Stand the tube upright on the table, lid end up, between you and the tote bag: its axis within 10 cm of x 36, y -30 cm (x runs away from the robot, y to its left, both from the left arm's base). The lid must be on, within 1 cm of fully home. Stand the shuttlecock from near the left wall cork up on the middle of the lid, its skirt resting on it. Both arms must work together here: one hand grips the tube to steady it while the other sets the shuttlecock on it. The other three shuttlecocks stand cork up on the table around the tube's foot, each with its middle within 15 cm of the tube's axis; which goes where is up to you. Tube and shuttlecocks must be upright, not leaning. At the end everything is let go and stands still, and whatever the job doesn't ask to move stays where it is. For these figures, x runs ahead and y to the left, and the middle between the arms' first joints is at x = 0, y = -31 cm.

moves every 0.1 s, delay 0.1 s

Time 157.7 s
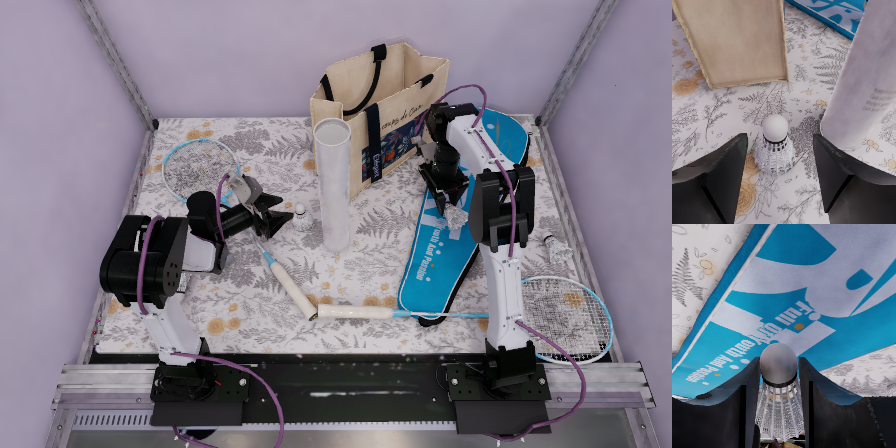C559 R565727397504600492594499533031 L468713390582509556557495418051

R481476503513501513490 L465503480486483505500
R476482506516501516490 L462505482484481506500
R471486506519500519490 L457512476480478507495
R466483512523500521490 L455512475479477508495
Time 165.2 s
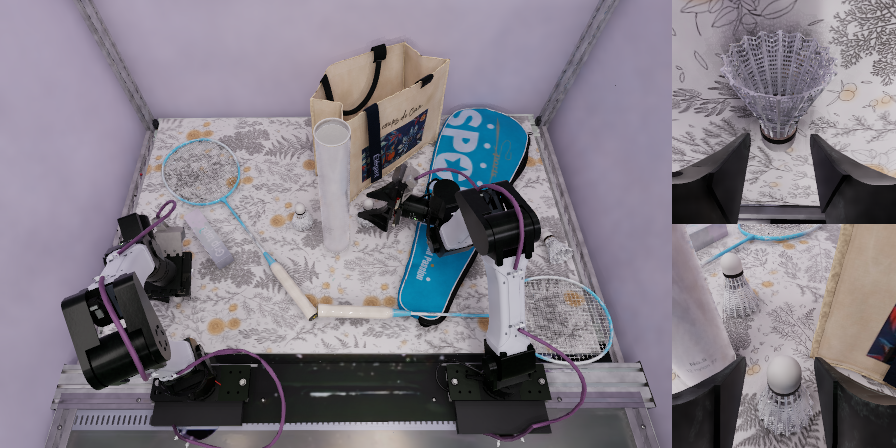C559 R515722399406500535535504594056 L406738345498597524600501505047

R540484493493512496500 L499501504
R541495492489514494500 L500501502
R536504490487513494500 L500501502
R542504493487516492493
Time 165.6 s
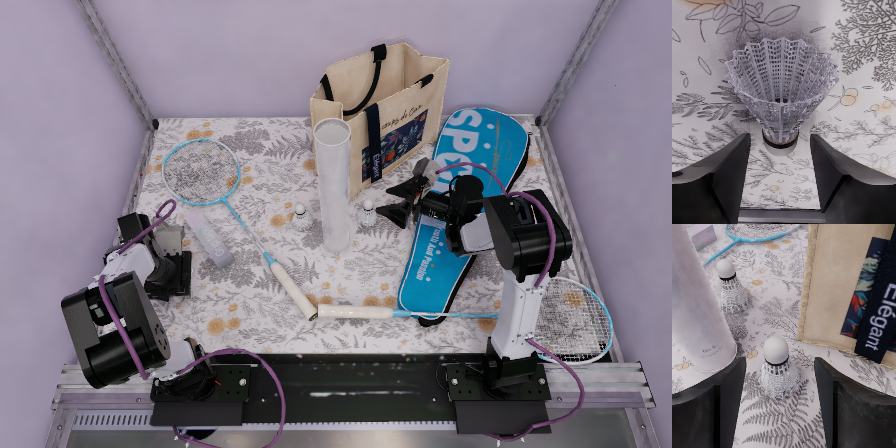C559 R526715397410504543543507590056 L405738346498597525600501505047

R547506496486519491493
R539510494487516492495
R542511493486518491500
R544514492484519490500
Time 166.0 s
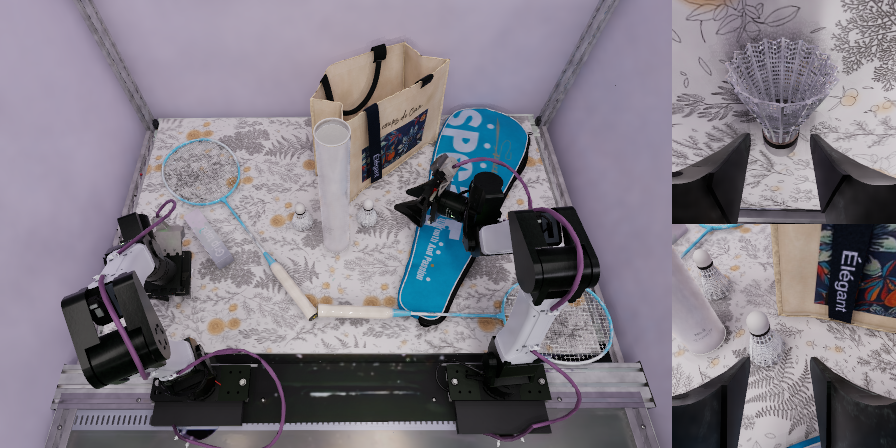C559 R537712397417513555556511582050 L405738346498597525600501505047

R551517488480521488500
R556515488479522487500
R557518487478521486500
R555520486477520485500
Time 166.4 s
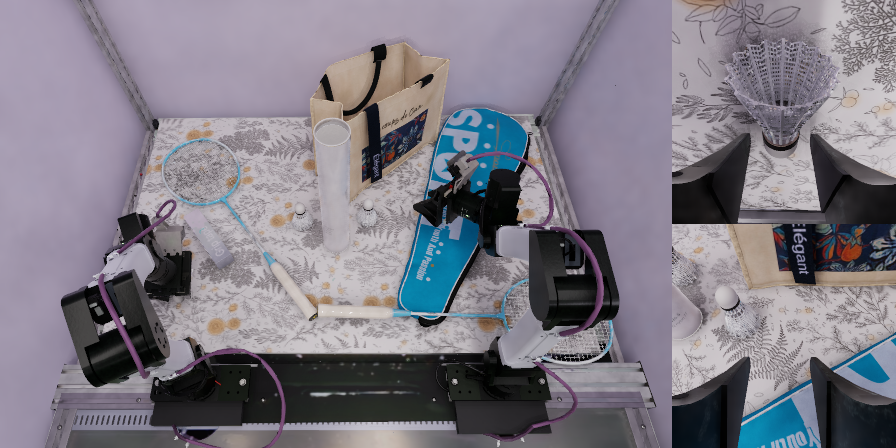C559 R550713395430527566571516569050 L405739346498597524600501505047

R554518487477518484500
R554514487477517484500
R554512486477516483500
R554512484476516483500
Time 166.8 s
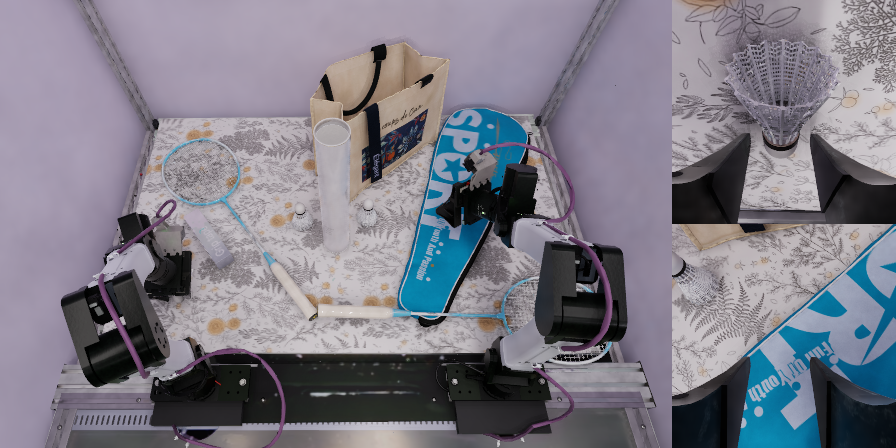C559 R564716394447548569584518552050 L405739346498597525600501505047

R553513481475514483500
R553514479474513483500
R554516478473512484500
R553520476471511484500
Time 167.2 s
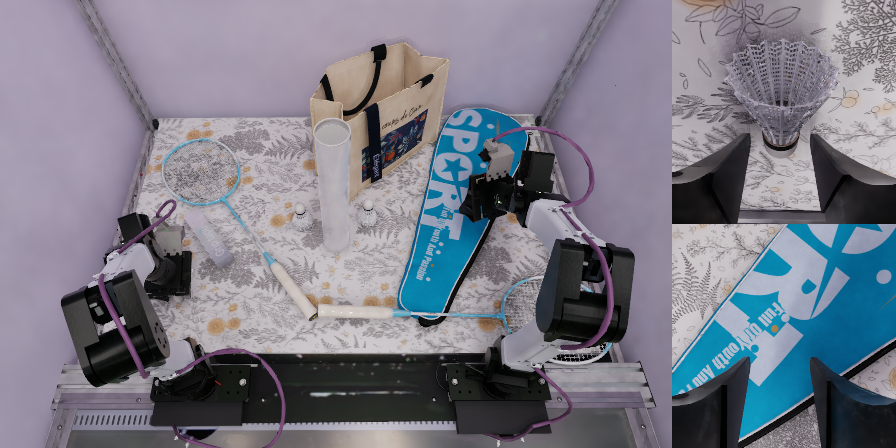C559 R578716394464567565592513537050 L405739346498597525600501505047

R552520474470509485500
R551517474469508485500
R551515473469506486500
R551513472469505486500
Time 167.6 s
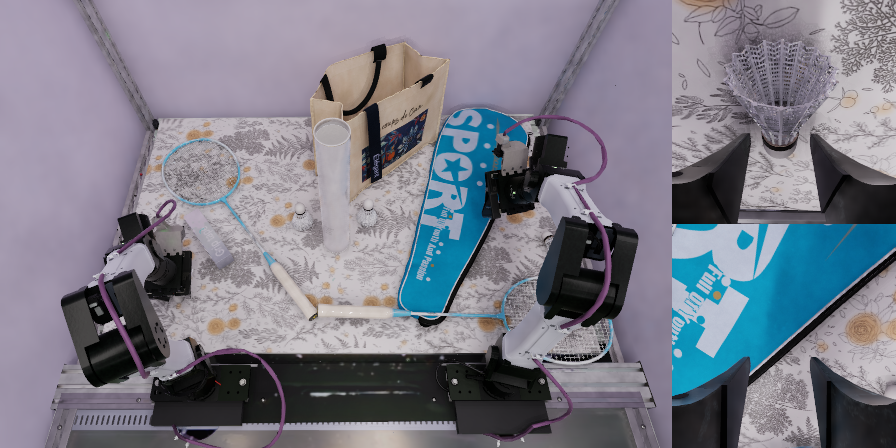C559 R593720392480584551597508525050 L405739346498597525600501505047

R550513469468504487500
R550511468467503488500
R548510467466501489500
R545508467467500491500
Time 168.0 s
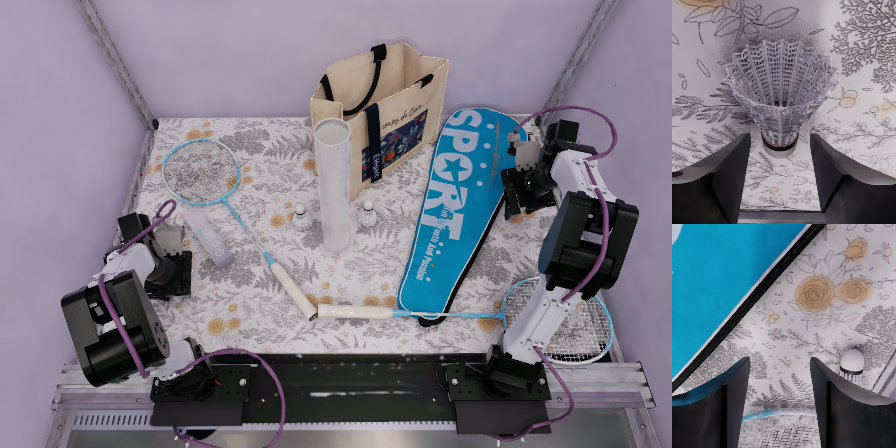C559 R607723391493595530598502518050 L405739346498597525600501505047

R533505467473499493500
R527502467475499495500
R523499468477498496500
R523498474479498497500
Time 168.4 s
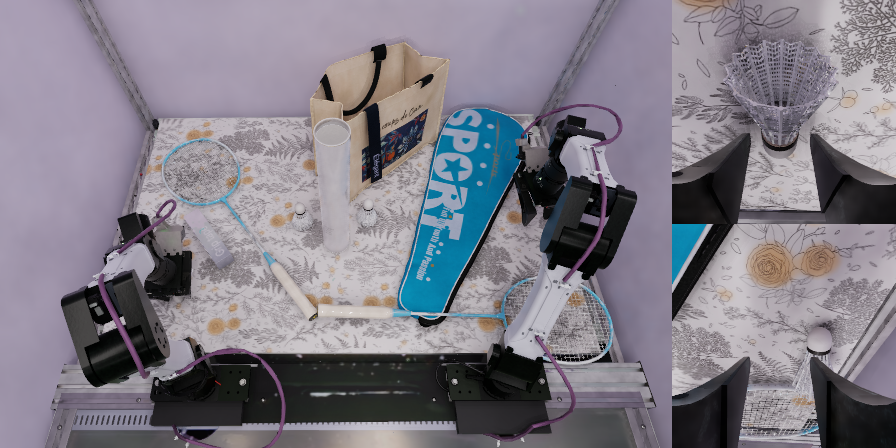C559 R617725388499599510598499517050 L405739346498597525600501505047

R518500475483499498500
R515500473484499499500
R512498474485499499500
R513496479486498499500
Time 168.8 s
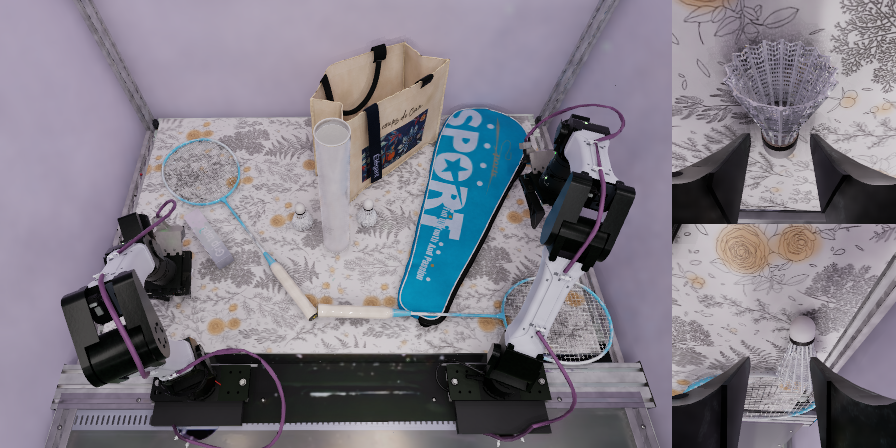C559 R622726387502600500598498518050 L405739346498597525600501505047

R513498480486499499500
R513498478486499499500
R513498477486499499500
R511497477486499500500
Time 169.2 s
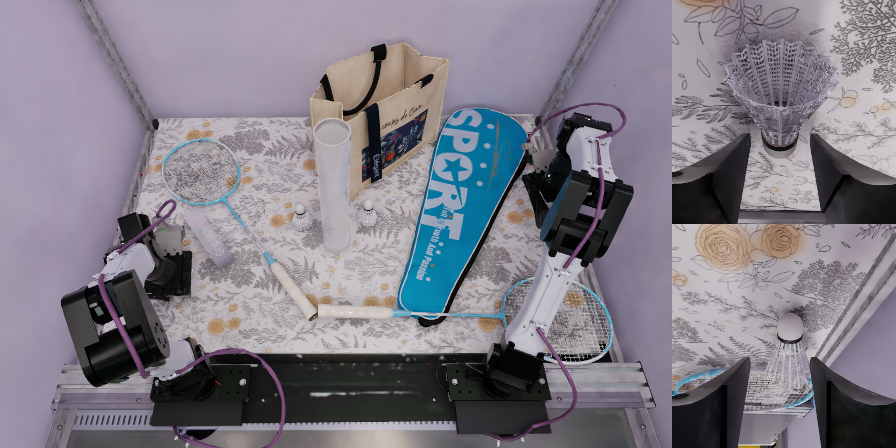C559 R625727387504600495598497519050 L405739346498597525600501505047

R509496479488499500500
R506496480490499500500
R504496480491499500500
R503496481492499500500
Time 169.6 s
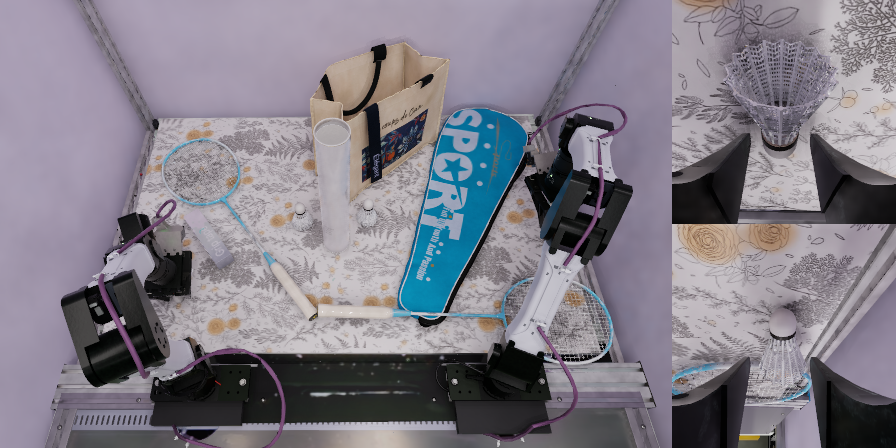C559 R627727386504599491598497519050 L405739346498597525600501505047

R503496482492499501500
R503496482492499501500
R503496482492499501500
R503496483493499501500
R503496483493499500500
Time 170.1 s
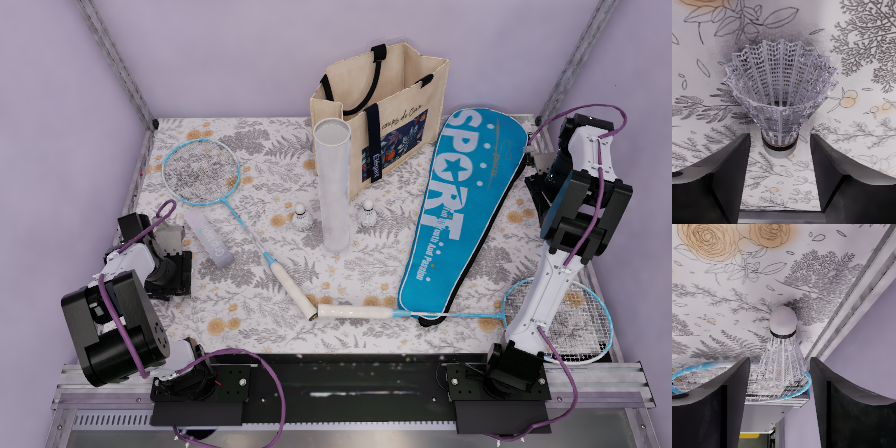C559 R627727386504599490598498519050 L405739346498597525600501505047

R503496483493499500500
R503496483493499500500
R503496483493499500500
R503496483493499501500
R503497484493499501500
R502497487495500501500
R501498491496500500500
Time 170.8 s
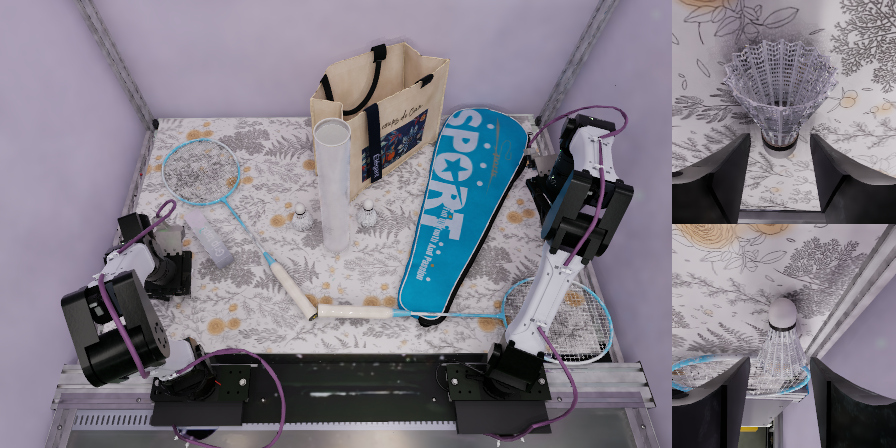C559 R627726384504599487598498520050 L405739346498597525600501505047

R500498493497500500500
R500498493497500500500
R499499493497500501500
R499498493497500501500
R499498493
R499498494
R499499494
R500499494
R500499494
R501506494 L500500500500500500460
R501514494 L500501500500500500460
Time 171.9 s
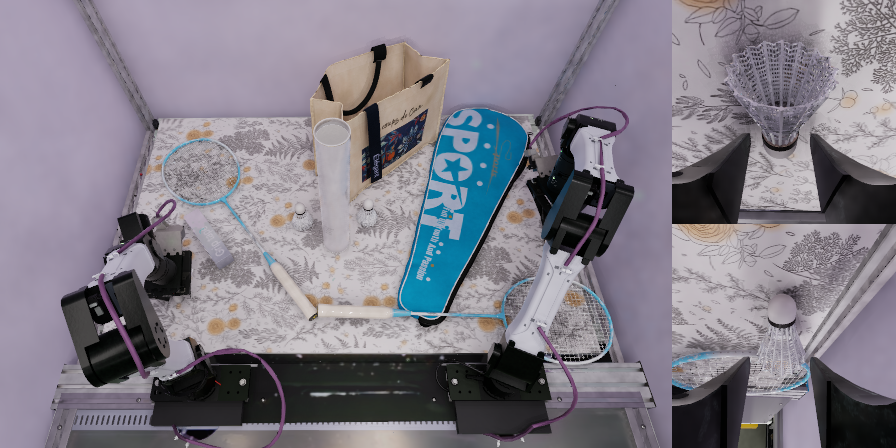C559 R628726383505599486598498520050 L405738346498597525600501505041

R502523494 L500501500500500500465
R501532494497500501500 L500501500500500500476
R502533496 L500501500500500500476
R502533497 L500500501500500500476
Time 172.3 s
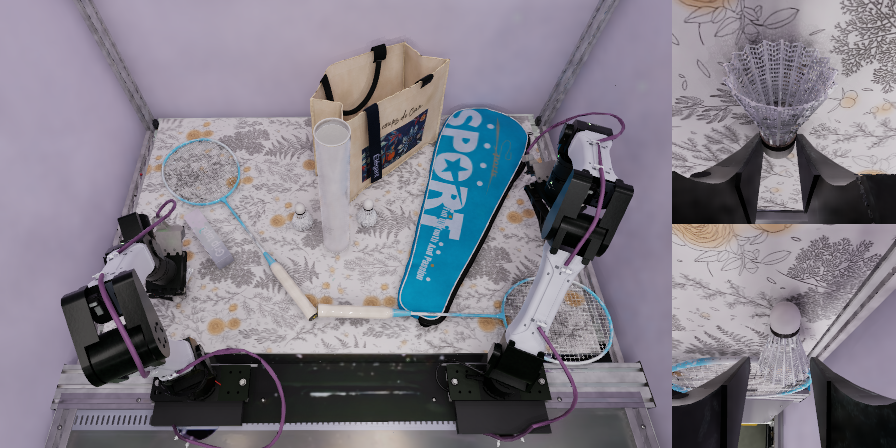C559 R627731382504599484598499520050 L405739346498597525600501505025

R502528498 L500493501
R502523498 L500486501
R503516498 L502477500499497500490
R502511497 L504470497498494500490
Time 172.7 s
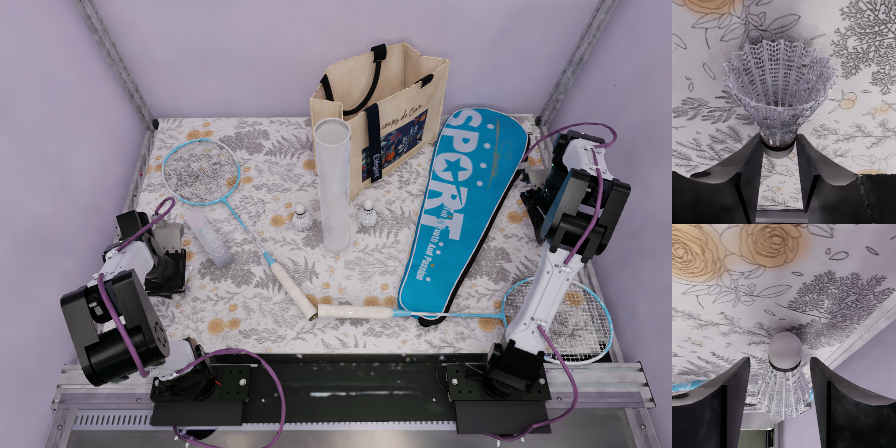C559 R627738382504599485598499520050 L405737347498597525600501505025

R501508495 L508471493497488499490
R501506494 L510475491496483499490
R500506493497501501500 L514483488495478498490
R500506493497501501500 L515487487494475499490
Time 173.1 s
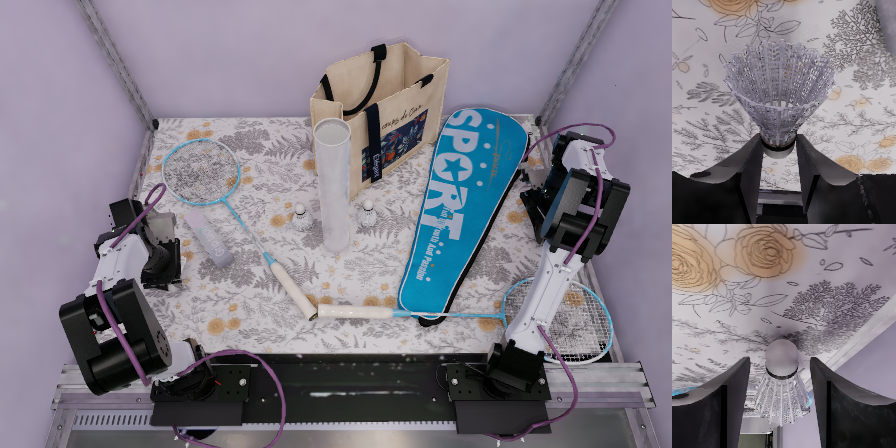C559 R628738383504599486598499520050 L406729349497597526599499514025

R500506493497501501500 L514490488495472500490
R500506493497501501500 L513490490496470501490
R500506493497501501500 L511492492497468502490
R500506493497501501500 L510493493497467502490
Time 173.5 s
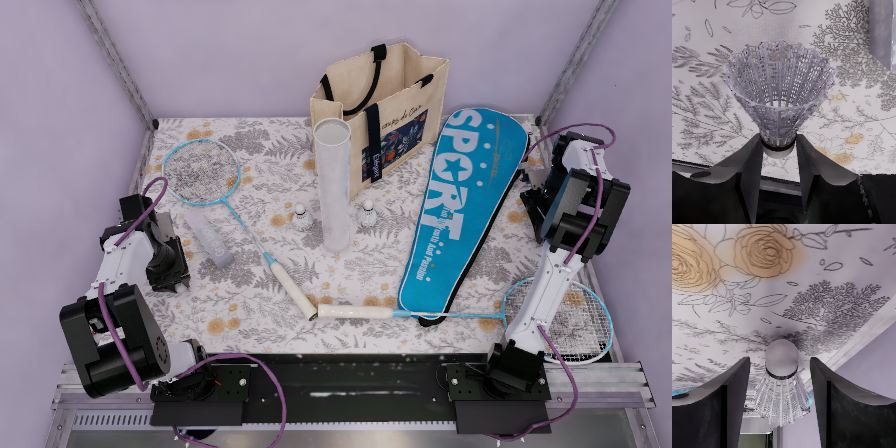C559 R628738383504599486598499520050 L411727347494598520593498537025

R500505494497501501500 L509495494498467503490
R499504495 L509497495499467504490
R499502497 L508499495500469504490
L506501495500470505490
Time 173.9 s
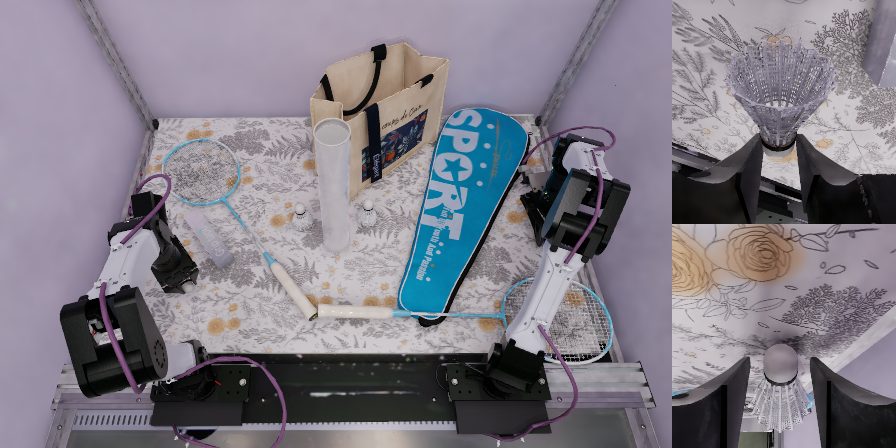C559 R628740382503599484598500519050 L414726347490598516579499561025

L504505494500473505490
L503508493500475505490
L502515492500478505490
L501521490499482505490
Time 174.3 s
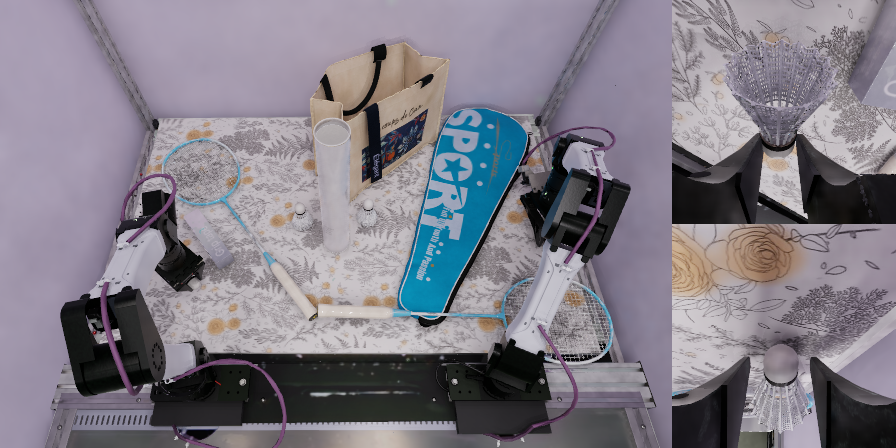C559 R628740382503599484598500519050 L417727349485598515563498578025

L500521490499486505490
L498519492499491505490
L497518493499494505490
L496518492498496505490
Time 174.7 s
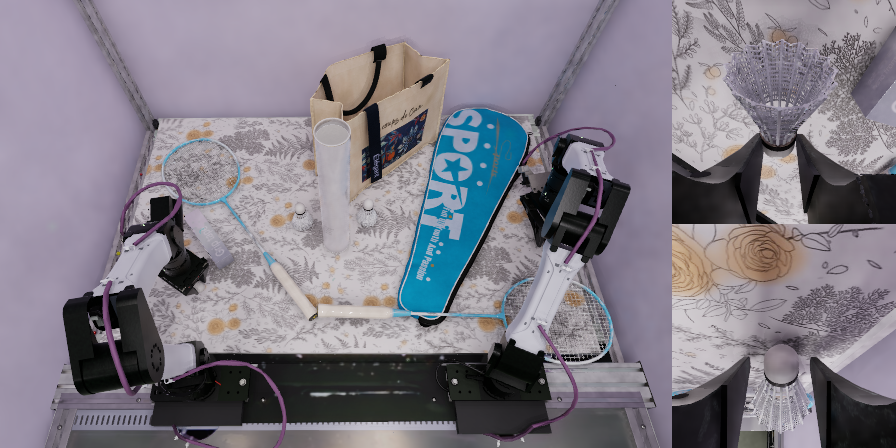C559 R628740381503599483598500519050 L418730348483597514553497585025

L497519491497497504490
L497516491497498504490
L497516491497499504490
L496516490497499504490
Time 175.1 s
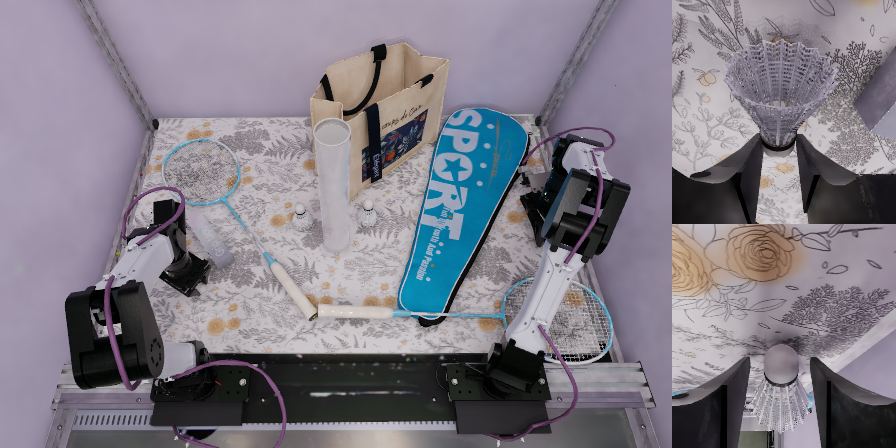C559 R628740381503599483598500519050 L418733349482597514551497586025

L496514490497499504490
L497512489497499504490
L497509489497499504490
L497508489497499504490
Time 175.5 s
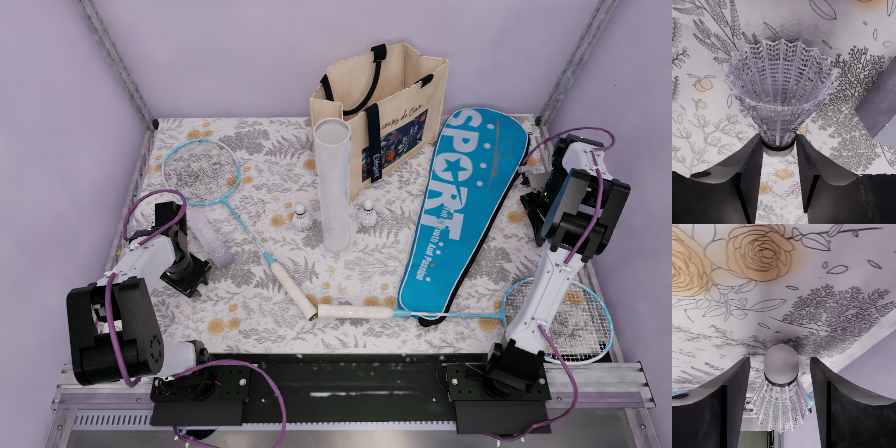C559 R628740381503599483598500519050 L418735349482597514551497586025

L497508488497499504490
L497508488497500504490
L497508488496500504490
L497507488496499504490
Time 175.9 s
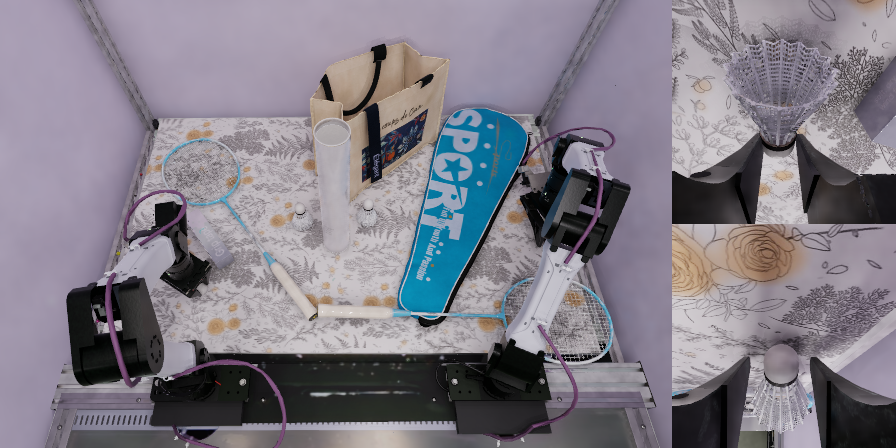C559 R628740381503599483598500519050 L418735349482597514551497586025

L497507488496500504490
L497507488496499504490
L497507488496500504490
L497507488496500504490
L497507488496500504490
L497507488496500504490
L497507488496500504490
L497506489497500504490
L497504492498499503490
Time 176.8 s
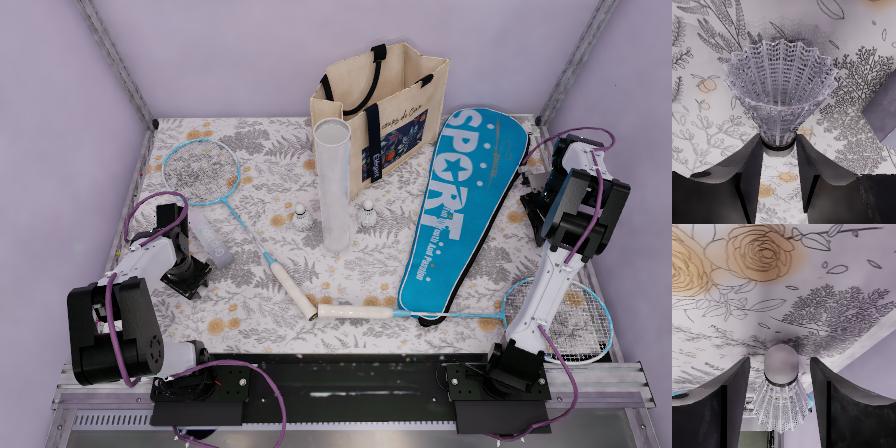C559 R628740381503599483598500519050 L418736348481597512551499586025

L498502496
hold
hold
hold
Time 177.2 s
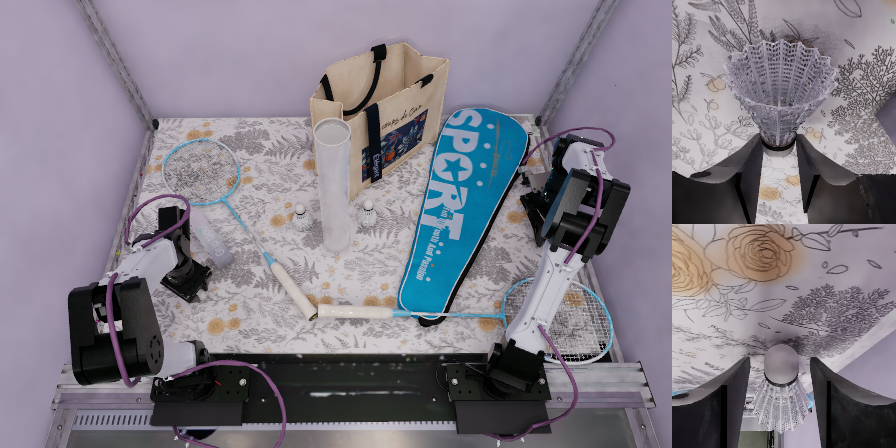C559 R628740381503599483598500519050 L417737346479597511551502586025

hold
R500499500500499500460 L500500500501500500526
R500499500500500500460 L500499501501500500526
R500499500500500500461 L500499501501500500524
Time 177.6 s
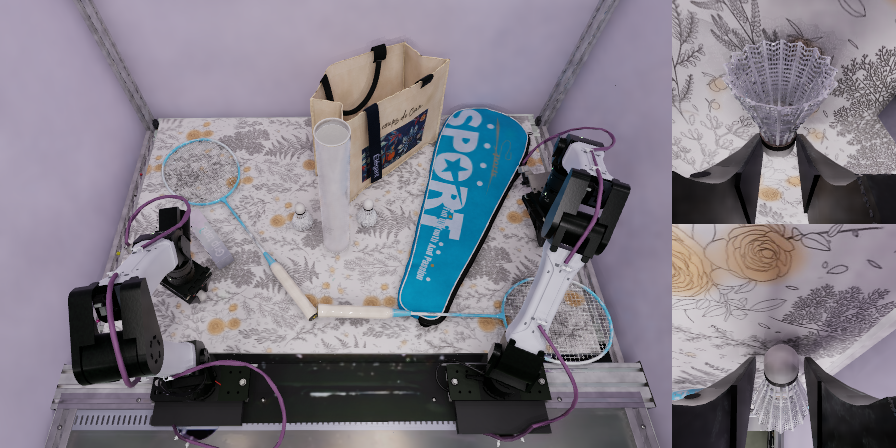C559 R628740381503599483598500519035 L417738346479597510551502586036

R500499500500500500471 L500498502
R500499500500500500471 L500498502
R500499500500500500471 L500498502
L500498502
L500498502
L500498502
L500498502
L500498502
R500492500 L501488501
R500485501 L502477500
R497474500502499498490 L503467500499505501500
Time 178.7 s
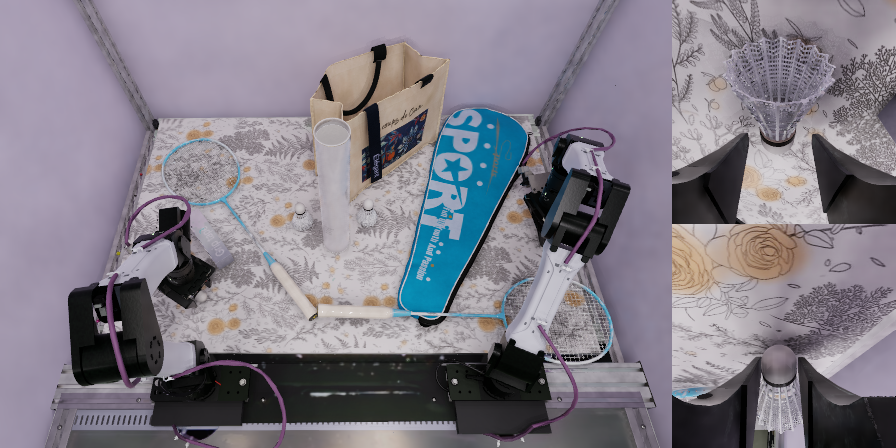C559 R628740381503598482598500519030 L417737346478597511551501586050

R494464502504498496490 L503461500497511502500
R485457502508495492490 L503467497494518503500
R474454501511492488490 L502475492491523503500
R474467501509493490490 L500485489491519503500
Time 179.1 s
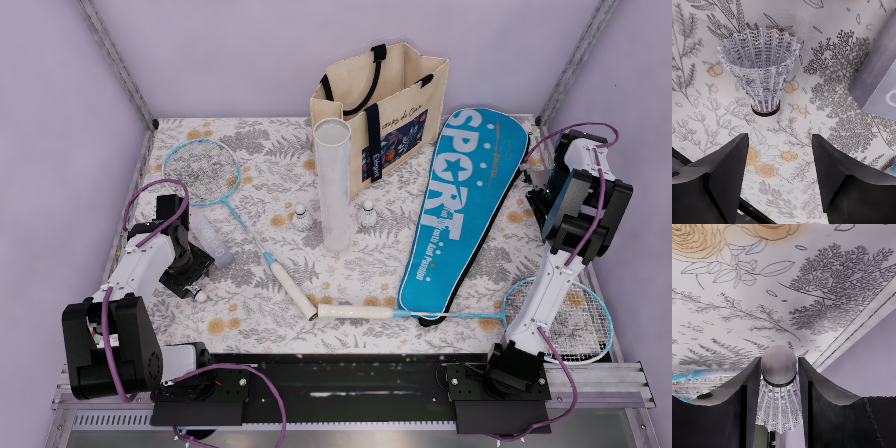C559 R626733379506598483598498520030 L419727348478596515558501581050

R471475506513492488490 L499488491492520503500
R473483508515493487490 L499489494492522503500
R476489505514494487490 L499489497494520503500
R471483509518493486490 L499488499494522503500
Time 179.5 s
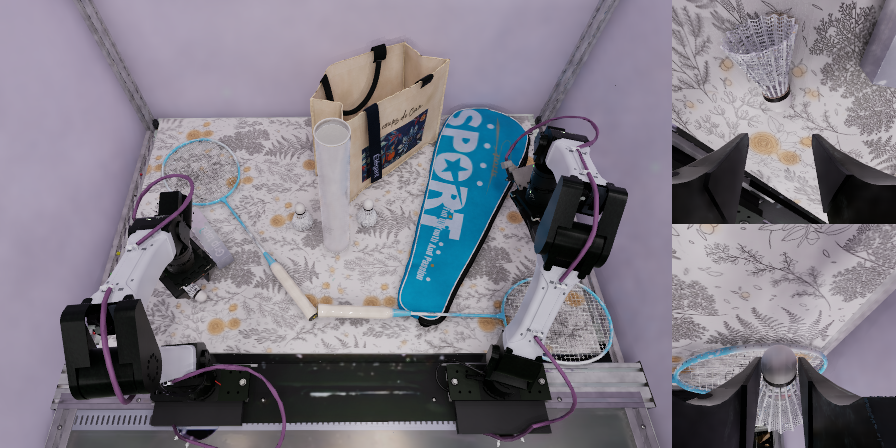C559 R615726375516598489595488529030 L419725346478597512571507570050

R469481514522492486490 L498490499494522503500
R473485512520494487490 L498491499494521503500
R469484512522494488490 L498491500494522503500
R468485513524495489490 L498492499493523503500
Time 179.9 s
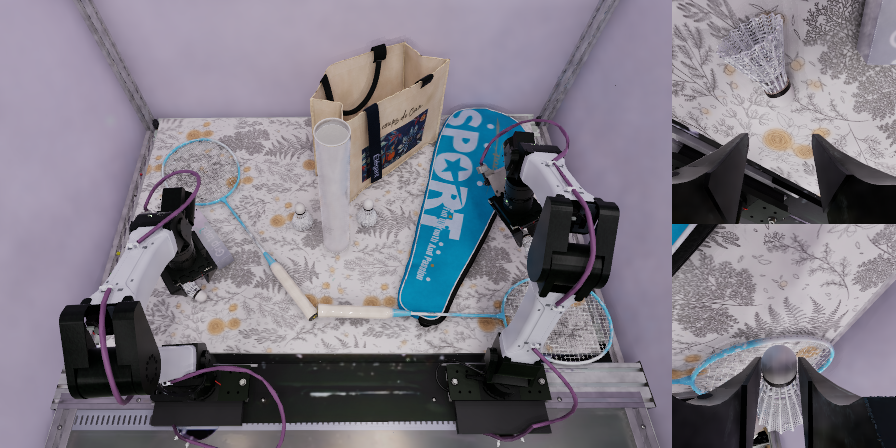C559 R604721373526596504590474535030 L419723346478597513582511556050

R472488511522496490490 L498493500493521503500
R467485511524495491490 L498493500493522503500
R466484514526495492490 L498494500493523504500
R469487512524496493490 L499495500493521503500
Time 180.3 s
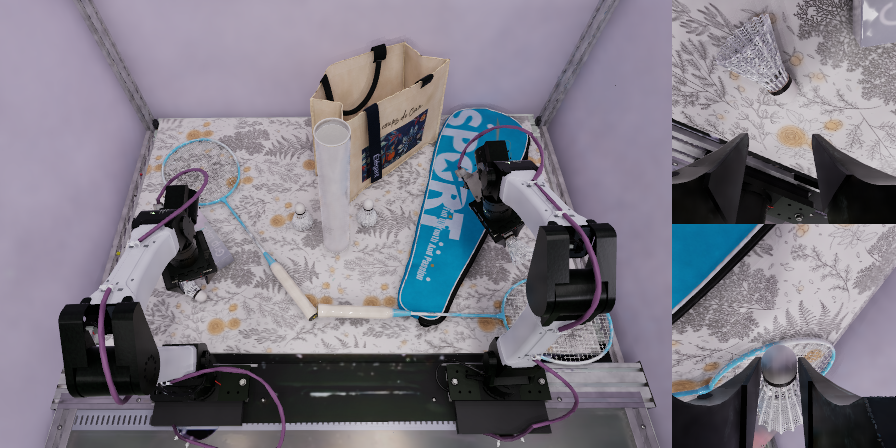C559 R594718371533592521584461537030 L419722346478597514591515540050

R465485512525496495490 L499495500493522503500
R464485513527497496490 L498495500493522503500
R467487512525498497490 L498495500493521503500
R463485511526498499490 L498495501493522503500
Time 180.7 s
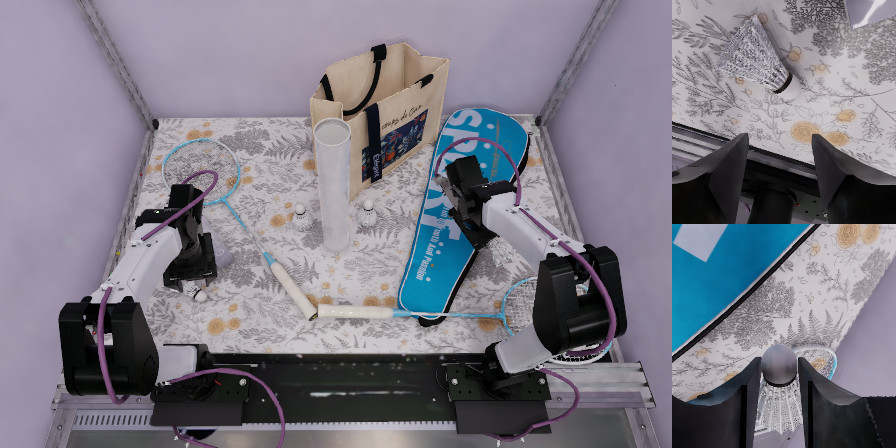C559 R583716370535585538579451537030 L419721345478597514596519522050

R462484512528499500490 L498495501493523504500
R466485511526499501490 L498495502493521503500
R462485509527498503490 L498496501493522503500
R460483510528499505490 L498495501492522503500
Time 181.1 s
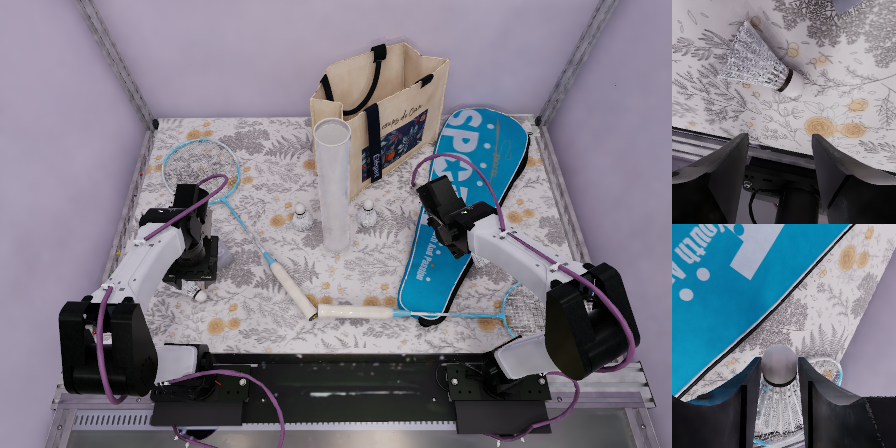C559 R571714369533577555576444533030 L419720345478597514598522503050

R463484510526499505490 L499496501493521503500
R459483509527499507490 L499496501493522503500
R459482509528500509490 L499496502493523503500
R463483508526500509490 L498496501493520503500
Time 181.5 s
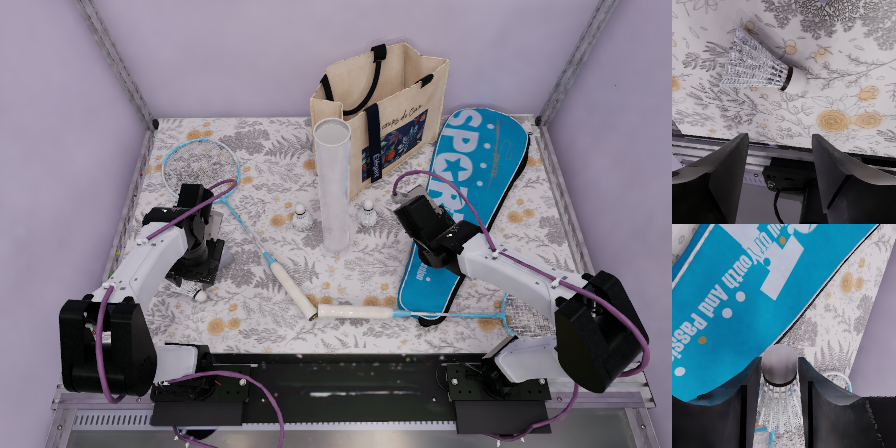C559 R560713367527567569576441527030 L419720345478597514596524485050

R459482507526500512490 L498497501493522503500
R457481507527500514490 L498497501492523504500
R461482507524500514490 L499497501493521503500
R457483506524500516490 L499497500493522503500
